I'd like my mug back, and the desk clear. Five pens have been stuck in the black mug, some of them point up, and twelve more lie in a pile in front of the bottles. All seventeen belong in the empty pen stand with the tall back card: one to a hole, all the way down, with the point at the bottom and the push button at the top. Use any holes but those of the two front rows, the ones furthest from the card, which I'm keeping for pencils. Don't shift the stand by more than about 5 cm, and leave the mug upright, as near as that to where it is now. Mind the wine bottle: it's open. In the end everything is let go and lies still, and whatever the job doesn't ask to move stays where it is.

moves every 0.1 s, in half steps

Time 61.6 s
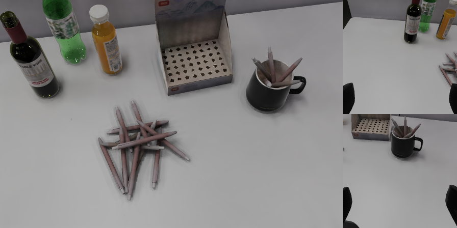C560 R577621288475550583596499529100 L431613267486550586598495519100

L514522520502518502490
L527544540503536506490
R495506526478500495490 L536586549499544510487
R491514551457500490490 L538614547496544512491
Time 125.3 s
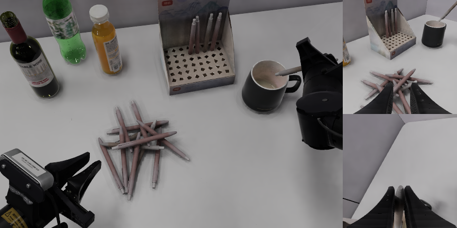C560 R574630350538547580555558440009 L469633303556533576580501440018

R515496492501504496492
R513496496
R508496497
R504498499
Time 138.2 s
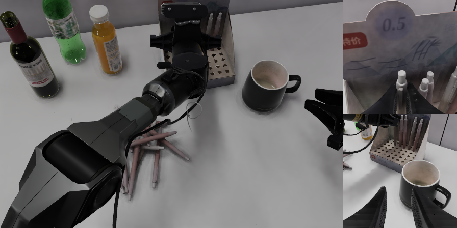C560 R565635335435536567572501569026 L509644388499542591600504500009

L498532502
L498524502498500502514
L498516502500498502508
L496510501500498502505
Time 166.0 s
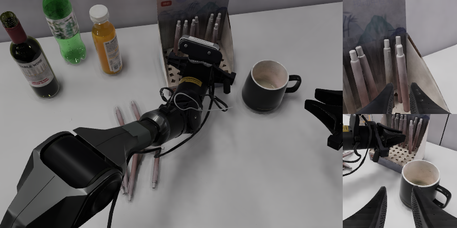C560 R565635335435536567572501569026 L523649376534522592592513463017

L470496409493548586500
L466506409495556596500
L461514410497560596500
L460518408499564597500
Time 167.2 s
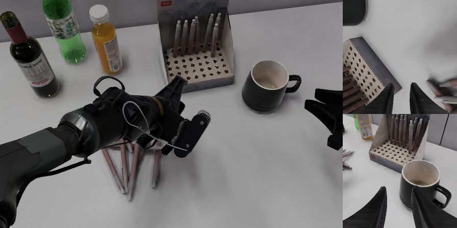C560 R565635335435536567572501569026 L504653334532582547441556443017

L456518405503582583500
L456518407501582583500
L453520411499582583500
L456522420497568568500
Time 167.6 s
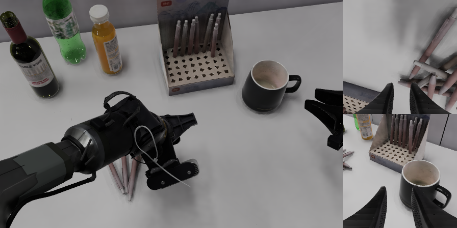C560 R565635335435536567572501569026 L497655321514592537405523480017

L458526424497554556500
L469528445498532534500
L480530467498516518500
L488520482499506508500
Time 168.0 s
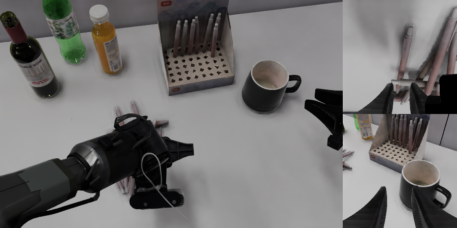C560 R565635335435536567572501569026 L493658314504594534400505497017

L493510489
L495508489
L497508490
L497508490
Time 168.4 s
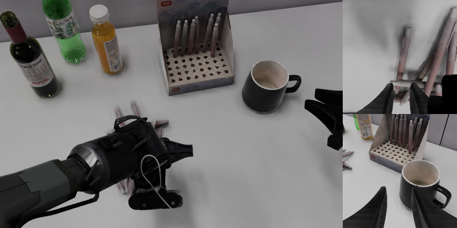C560 R565635335435536567572501569026 L493659314504594535400505497017

L497508490
L497506492
L499502494
hold
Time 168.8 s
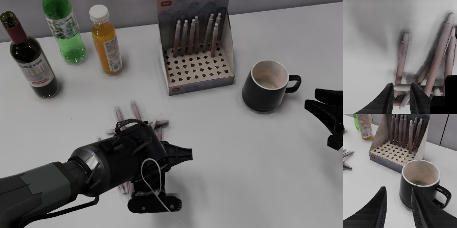C560 R565635335435536567572501569026 L492660313503594534400504498017

hold
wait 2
L497528490501510504500
L497556479501522508500
L498568482501524508500
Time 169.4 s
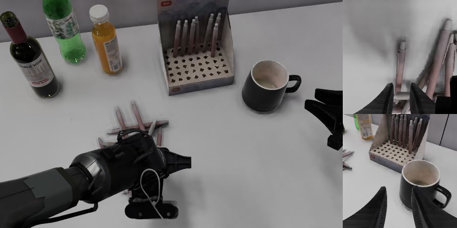C560 R565635335435536567572501569026 L492664311503594535400502504017

L500570488501522506500
L501558496499512504500
L502546500500506502500
L502536502
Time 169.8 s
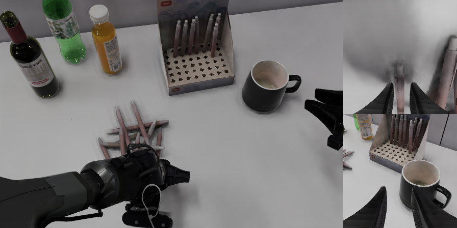C560 R565635335435536567572501569026 L492672310504594535401500512017

L500530502
L498522500
L498516500
L496512499
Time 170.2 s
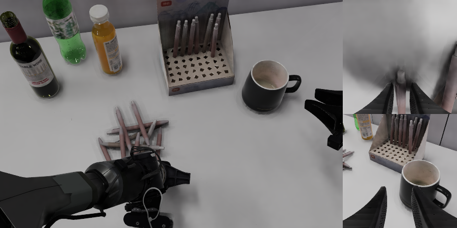C560 R565635335435536567572501569026 L492674310504593535401500512017

L496510499
L496510499
L496510499498500502483
L496508499498500502483
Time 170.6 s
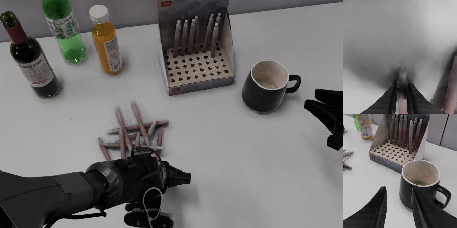C560 R565635335435536567572501569026 L493674310505593535401501512010

L494508499498498502490
L494508499498498502490
L496506499498498502490
L496484497
L496460497
L513426506500490498491
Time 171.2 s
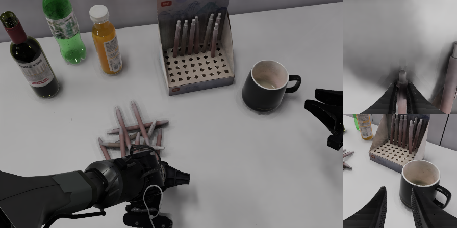C560 R565635335435536567572501569026 L491674310503594533401499512010

L532392518505482493491
L570378537506478487491
L593380544502476484491
L571414531500484488491
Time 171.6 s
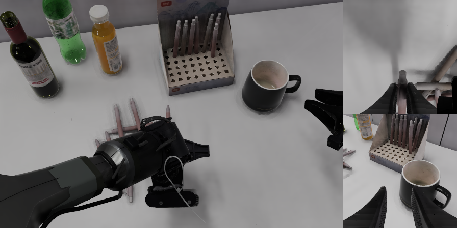C560 R565635335435536567572501569026 L501658316503593535400503499010

L537454509499494494491
L512480498
L506486497
L510482499
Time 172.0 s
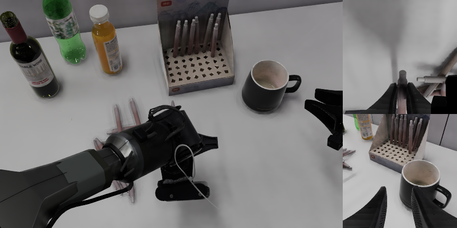C560 R565635335435536567572501569026 L503657317502594534400503497010

L510480499
L510482499
L506484501
L504486501
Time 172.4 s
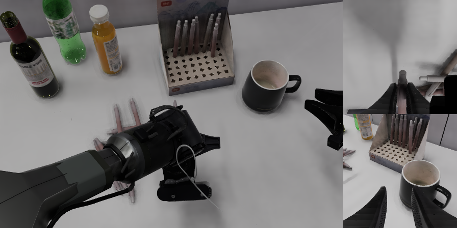C560 R565635335435536567572501569026 L504656317503594534400504498010

L502490502
L502494500
hold
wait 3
L504492515505478491491
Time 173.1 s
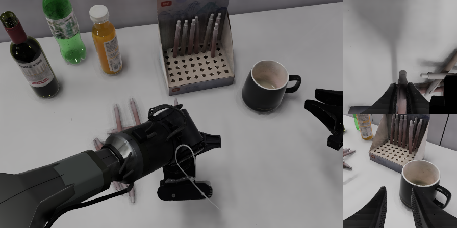C560 R565635335435536567572501569026 L504654317504594535400505497010

L510484530511460481491
L520472551517432466491
L524466566522414456491
L527466574523406447491
